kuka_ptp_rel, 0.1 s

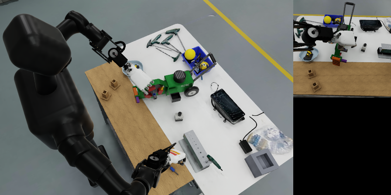R joints 36 -51 9 86 -118 2 -18, 363 -363 45, -12 2 -99, 95 30 -11, 33, tips -41 125 185, -43 179 203, -47 126 145, -65 132 133, -87 137 128. L joints -80 28 8 -90 121 0 -4, 398 4 219, 6 -17 -98, 19 -97 18, 36, tips 36 103 196, 38 173 208, 41 119 149, 61 124 139, 84 127 136. Camera 92 -569 1270, 24 44 -86, 87 -49 0

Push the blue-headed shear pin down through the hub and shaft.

R: PTP_REL {A1 -0.06, A2 -0.02, A3 -0.23, A4 -0.17, A5 -0.35, A6 0.01, A7 0.01}
R: GRIP(32.8)
L: GRIP(40.8)
